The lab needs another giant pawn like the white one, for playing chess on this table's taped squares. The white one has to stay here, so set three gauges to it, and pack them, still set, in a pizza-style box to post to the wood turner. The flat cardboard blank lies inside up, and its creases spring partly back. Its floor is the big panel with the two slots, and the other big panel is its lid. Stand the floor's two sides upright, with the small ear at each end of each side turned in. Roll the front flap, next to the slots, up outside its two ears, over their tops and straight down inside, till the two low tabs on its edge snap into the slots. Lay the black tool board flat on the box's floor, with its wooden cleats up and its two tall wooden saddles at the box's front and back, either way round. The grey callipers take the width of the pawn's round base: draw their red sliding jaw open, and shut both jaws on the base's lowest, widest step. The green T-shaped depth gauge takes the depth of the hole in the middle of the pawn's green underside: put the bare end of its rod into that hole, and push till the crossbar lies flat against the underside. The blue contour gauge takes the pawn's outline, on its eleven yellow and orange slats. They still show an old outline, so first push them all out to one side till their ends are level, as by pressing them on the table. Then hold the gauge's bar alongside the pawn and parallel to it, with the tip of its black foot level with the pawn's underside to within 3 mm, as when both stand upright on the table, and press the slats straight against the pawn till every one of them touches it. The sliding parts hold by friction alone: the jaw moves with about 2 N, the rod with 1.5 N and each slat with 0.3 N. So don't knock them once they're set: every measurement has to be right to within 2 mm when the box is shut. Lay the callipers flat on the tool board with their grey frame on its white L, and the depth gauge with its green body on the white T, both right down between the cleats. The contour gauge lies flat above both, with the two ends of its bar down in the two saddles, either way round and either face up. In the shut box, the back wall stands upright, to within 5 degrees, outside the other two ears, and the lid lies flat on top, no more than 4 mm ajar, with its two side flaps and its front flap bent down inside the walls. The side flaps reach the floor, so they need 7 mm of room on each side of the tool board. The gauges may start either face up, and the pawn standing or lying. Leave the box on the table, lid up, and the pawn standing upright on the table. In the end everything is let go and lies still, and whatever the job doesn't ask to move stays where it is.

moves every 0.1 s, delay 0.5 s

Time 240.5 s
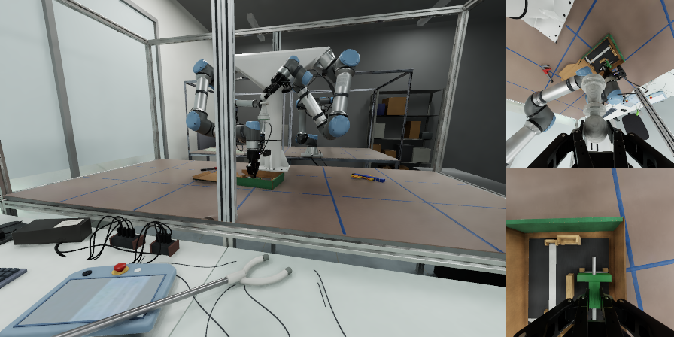C511 R501579555501600499459500409020 L516460594439574471543500410048

R499499500
R498500500500500501490
R498500500
R497500500500500502490
R498501500
hold
R501502500
R501503501
R501504501
R500504501
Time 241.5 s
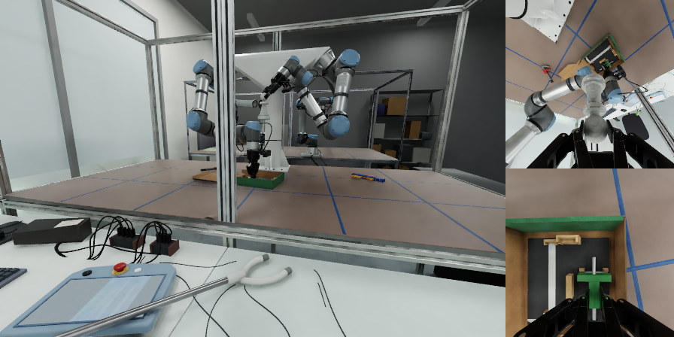C511 R501579555500600499459499409020 L516460594439574471543500410048

R500504500
R500504500
R500505500
R501505500
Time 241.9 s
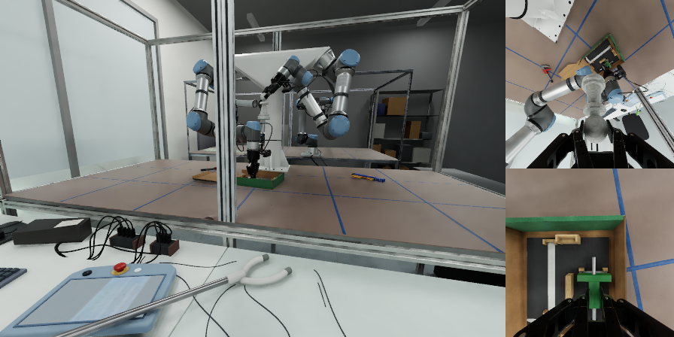C511 R500579555499600499459499409020 L516460594439574471543500410048

R501505500
R501505500
R500504500
R500504500
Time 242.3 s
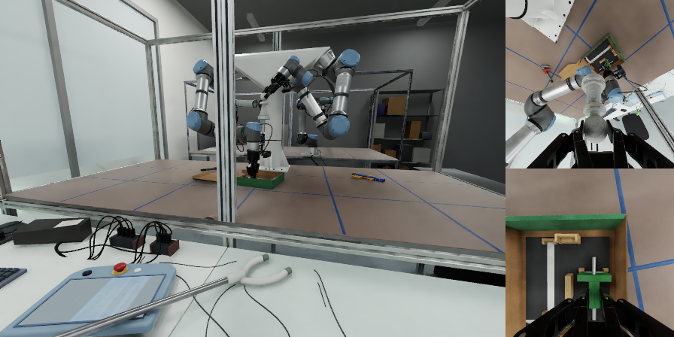C511 R500580555499600499459499409020 L516460594439574471543500410048

R500504500
R500504500
R501504500
R501504500
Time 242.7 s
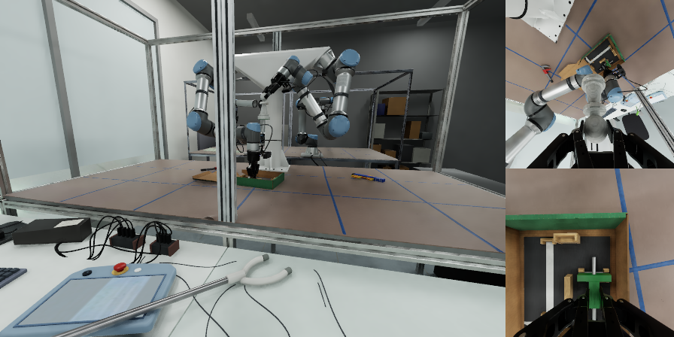C511 R500581555499600499459499409020 L516460594439574471543500410048

R501504500
R500503500
R500500500
hold
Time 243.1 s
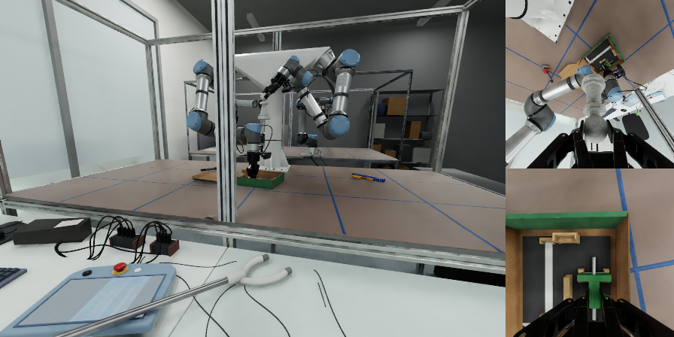C511 R500582555499600499459499409020 L516460594439574471543500410048

hold
R499498501
R499498501
hold
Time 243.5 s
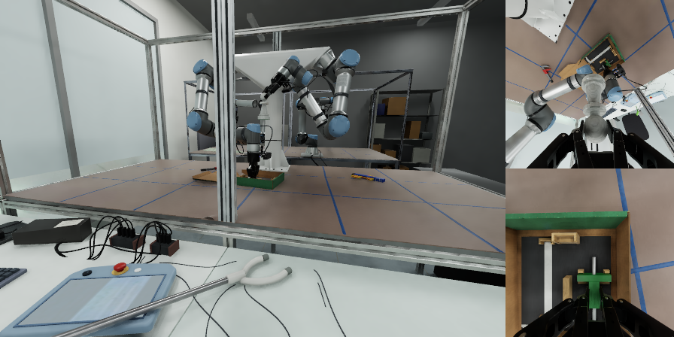C511 R501582555499600499459499409020 L516460594439574471543500410048

hold
hold
hold
hold
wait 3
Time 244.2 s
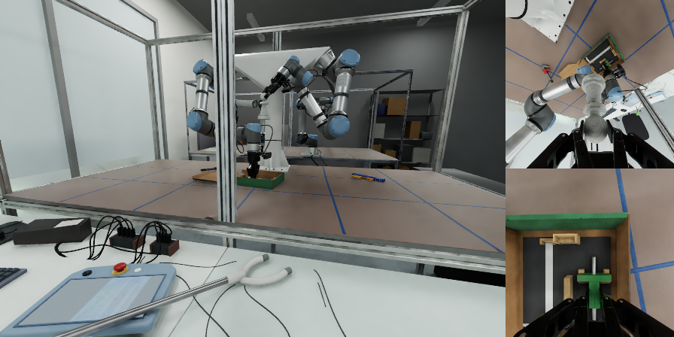C511 R501582555499600499459499409020 L516460594439574471543500410048

hold
R500500499500500500514
R500500499500500500514
R501500499500500500514
R501500500500500500514
R501500500500500500513
hold
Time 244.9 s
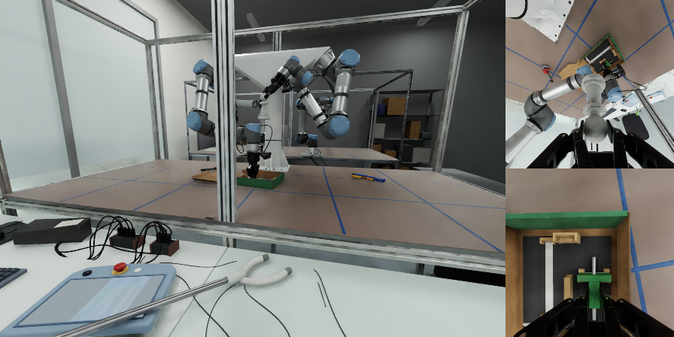C511 R500582555499600499459499409020 L516460594439574471543500410048

hold
hold
hold
hold
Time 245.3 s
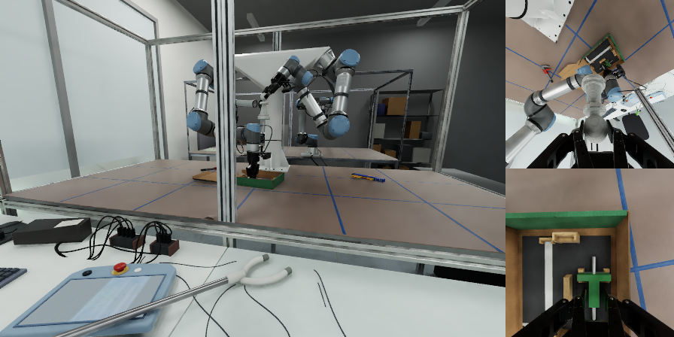C511 R500582555499600500459499409034 L516460594439574471543500410048

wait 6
R500484500
R500468500
R500452500
R498442499
R497453499
R497467500
R497481500
R497491500
R497496499
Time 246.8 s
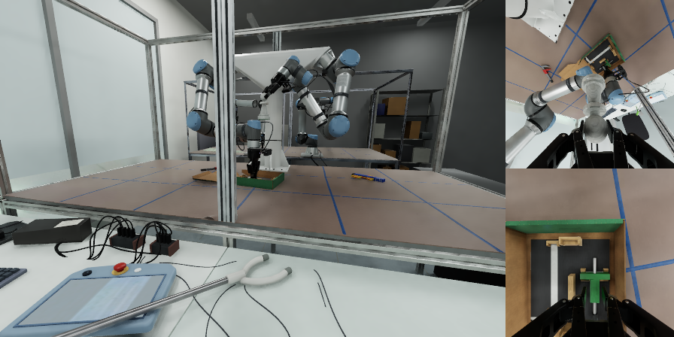C511 R501576555499600499459499409034 L516460594439574471543500410048

R497498499
R497499499
R497500500
R498501500
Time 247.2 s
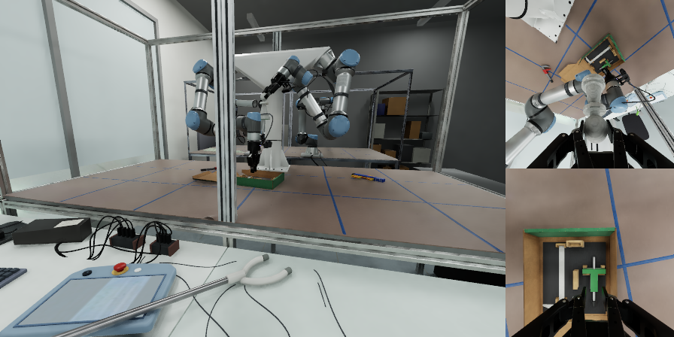C511 R501567555499600499459499409034 L516460594439574471543500410048

hold
hold
hold
hold
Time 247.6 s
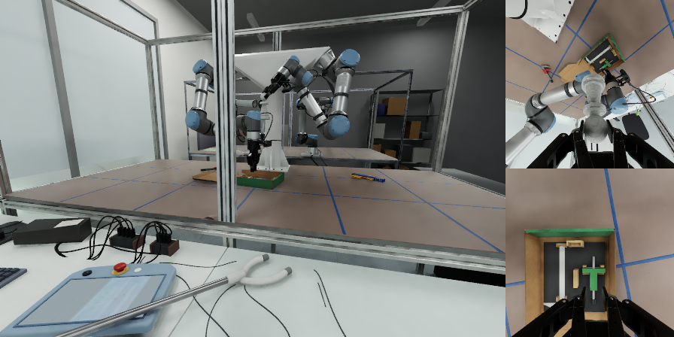C511 R501566555499600499459499409034 L516460594439574471543500410048

L505506499501498500490
L516519497503492498490
L534538495505485497490
L553556494506477495490
L570568493507471494490
L581571493506468494490
L585565493504469494490
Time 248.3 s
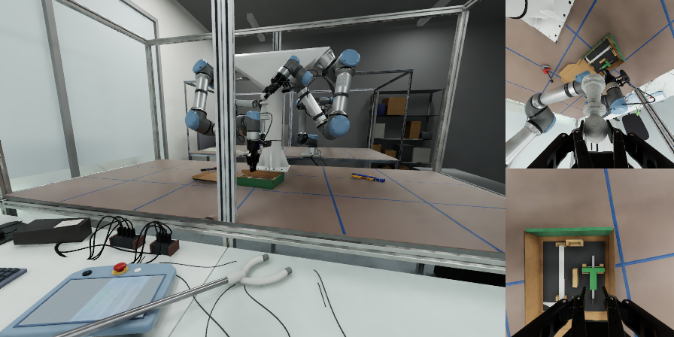C511 R500566555499600499459499409034 L516460594439574471543500410048

L578554494502472496490
L563539495501479497490
L542524497500486498490
L525514498500492499490
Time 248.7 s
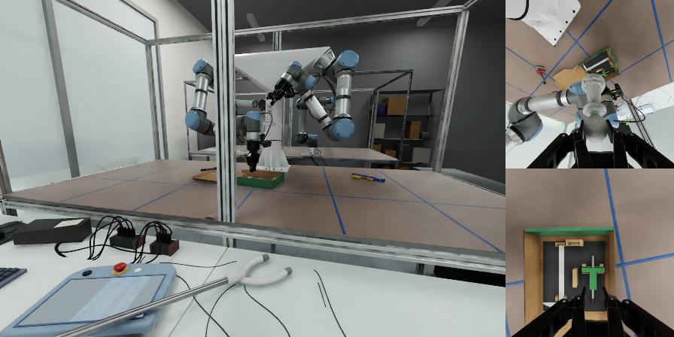C511 R500566555499600499459499409034 L527472593447577465558503418048

L513507499500496499490
L507504500
L504502500
L502501500
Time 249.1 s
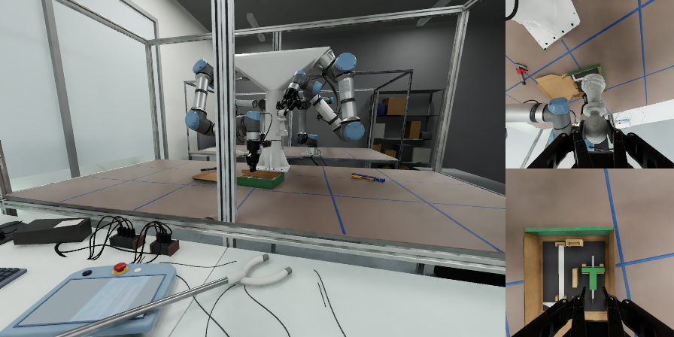C511 R500566555499600499459499409034 L545486592460580456575502434048

hold
hold
hold
hold
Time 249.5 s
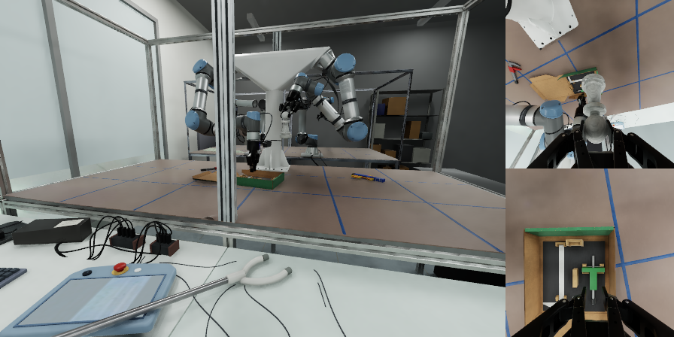C511 R500566555499600499459499409034 L549488591462581454579502438048

L500507500500499500490
L503526499499495500490
L510553498499490500490
L521585497497485500490
L537611496496481501490
L557628495495480502490
L551603496495484502490
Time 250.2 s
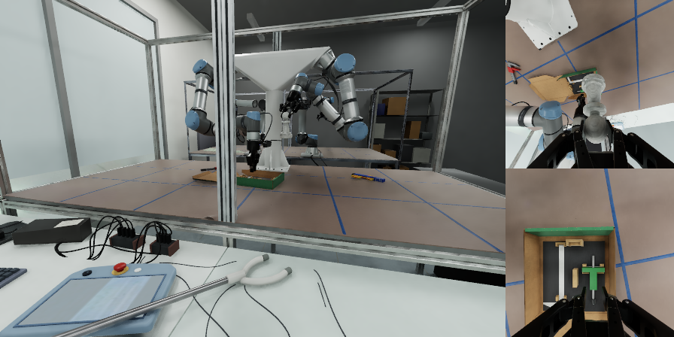C511 R500566555499600500459499409034 L550489591463581454579501439048

L565602496494485502490
L574594495494486503490
L578585494494487503490
L569568494495490503490
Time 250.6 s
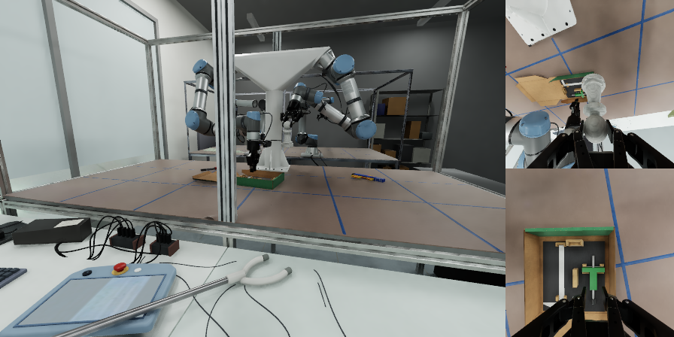C511 R500566555499600499459499409034 L554506591468580449585500448048

L550545495496493502490
L532526496498496502490
L517514498
L509507499
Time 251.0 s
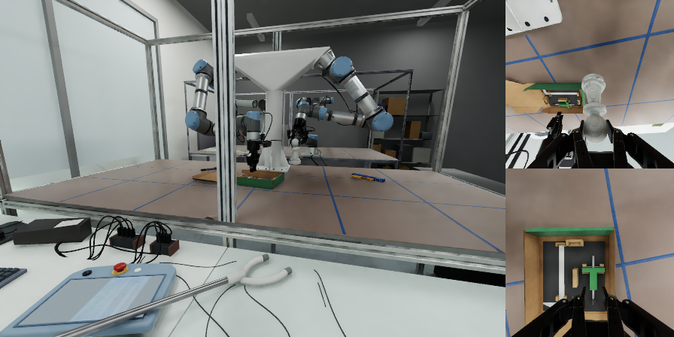C511 R501566555499600499459499409034 L569532590474577441592500460048

L504503499
L502502500
hold
hold
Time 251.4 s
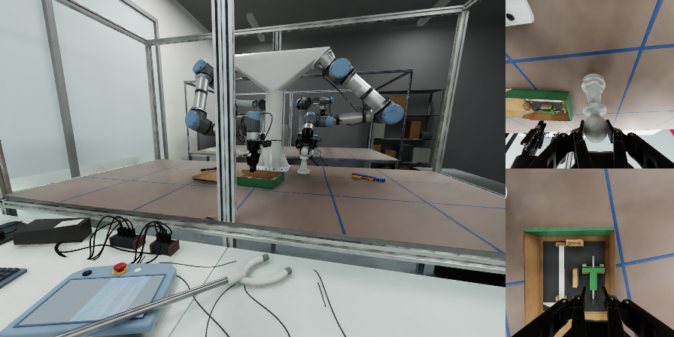C511 R501566555499600499459499409034 L582545589477574437594500466048

hold
hold
hold
L499500500
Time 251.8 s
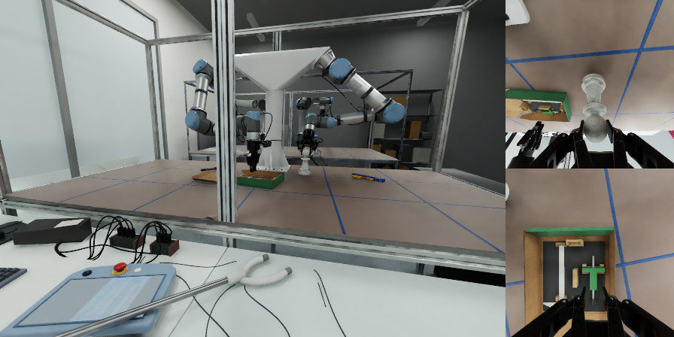C511 R501566555499600499459499409034 L584546589477574437594501467048

L499501500
L499502500
L499503500
L500504500
L500504500
L500504499
L500504499
L500504499
L500503499
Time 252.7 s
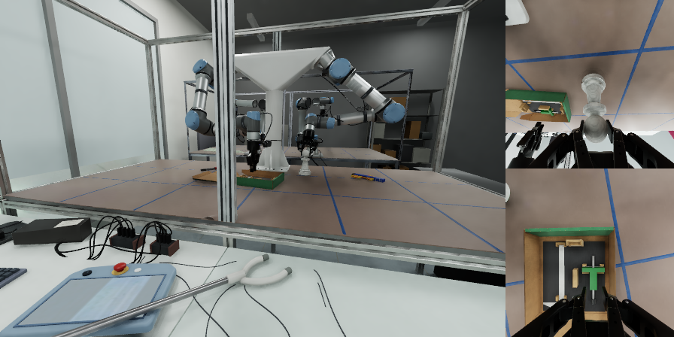C511 R501566555499600499459499409034 L584547589477574437594501467048

L500503499499500500490
L500503500
L500504500
L500504500
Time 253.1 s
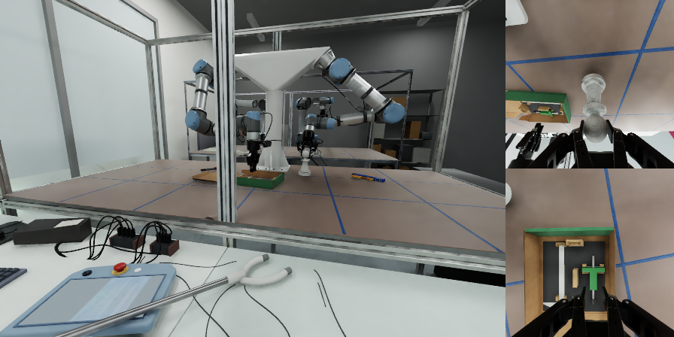C511 R501566555499600499459499409034 L584548589477574437594501467048

L500504500
L499504500
L499503500
L499503500
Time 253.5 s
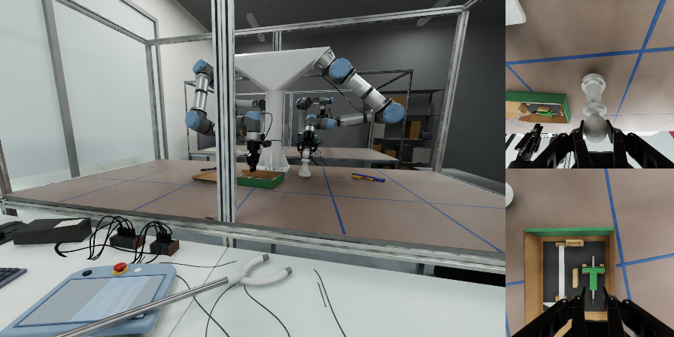C511 R501566555499600499459499409034 L584549589477574437594501467048

L500503500
L500504500
L500504500
L500504500
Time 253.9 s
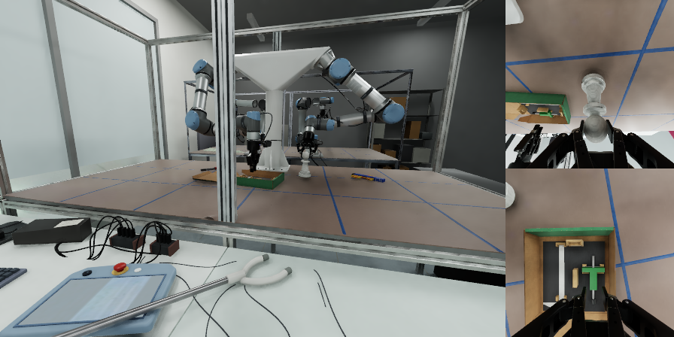C511 R501566555499600499459499409034 L584550589477574436594500467048

L500504500
L500503500
L500503500
L499503500
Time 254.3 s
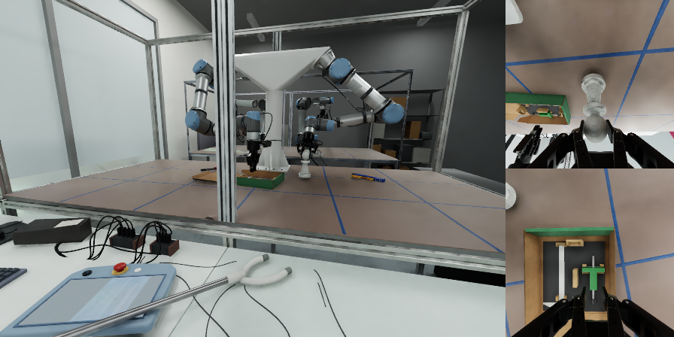C511 R501566555499600499459499409034 L584551589477574436594500467048

L499504500
L499504500
L500504499
L500504499
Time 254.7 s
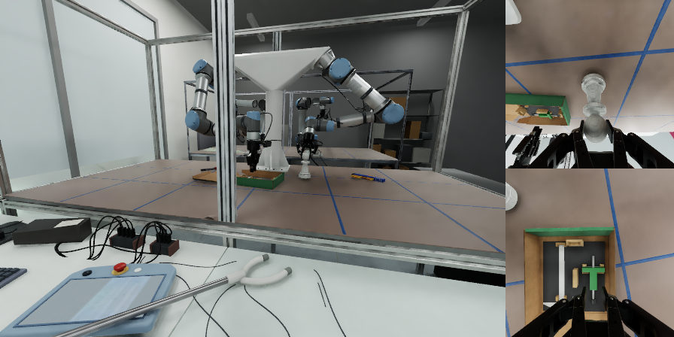C511 R501566555499600499459499409034 L584552589477574436594500467048

L500504499
L500504499
L500504499
L500504499
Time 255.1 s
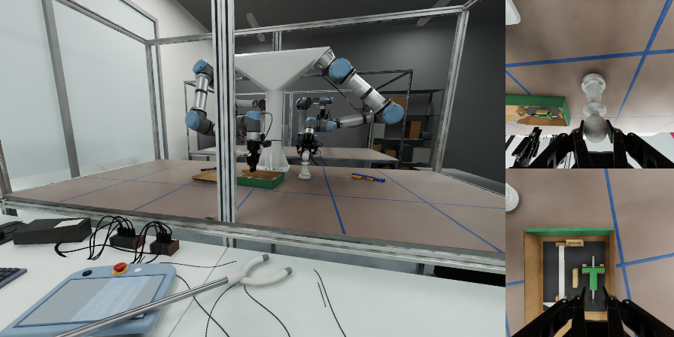C511 R501566555499600499459499409034 L584552589477574436594500467048

L500503499
hold
L500500500
hold
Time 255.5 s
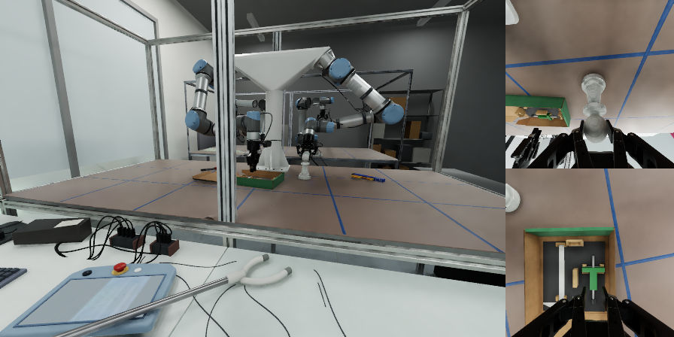C511 R501566555499600499459499409034 L584554589477574436594500467048

L500499500
L501498500
L501497500
L501497500
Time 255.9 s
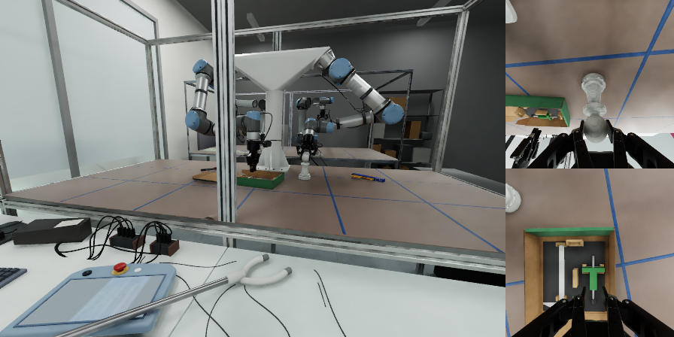C511 R501566555499600499459499409034 L583554589477573436594501467048

L500497500
L501498500
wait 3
L500500500500500500526
L500500500500500500526
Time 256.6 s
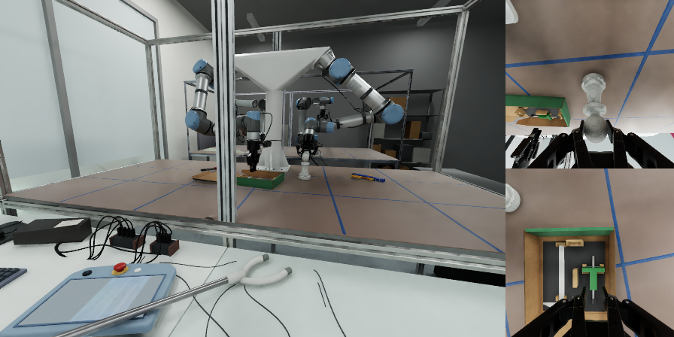C511 R501566555499600499459499409034 L583553589477574436594500467048

L500500499500500500526
L500500499500500500526
L500500499500500500520
L500500500500500500506
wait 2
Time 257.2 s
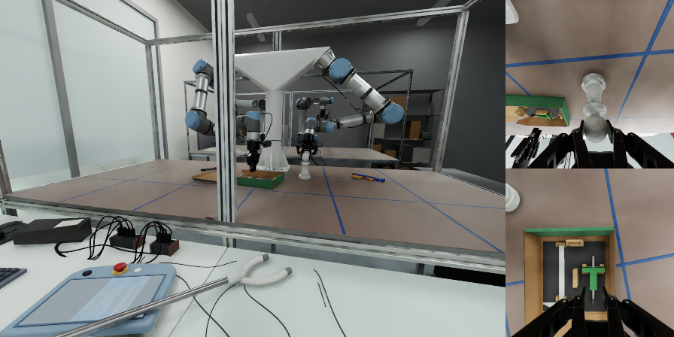C511 R501566555499600499459499409034 L584553589477574436594501467051

hold
hold
hold
hold
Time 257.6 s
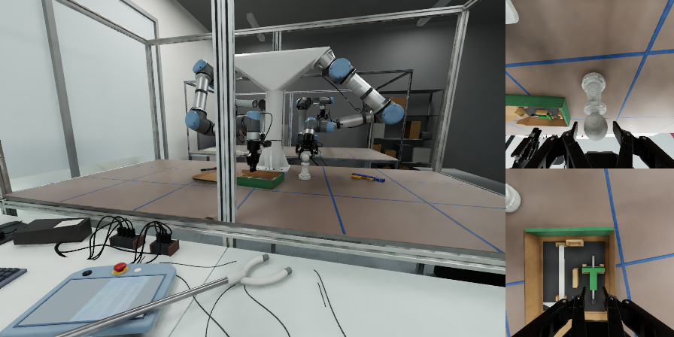C511 R501566555499600499459499409034 L584553589477574436594501467074

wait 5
L503489509
L507478519
L510467528
L513461534
L510468527
L507477519
L504487511
L502493505
L501497503
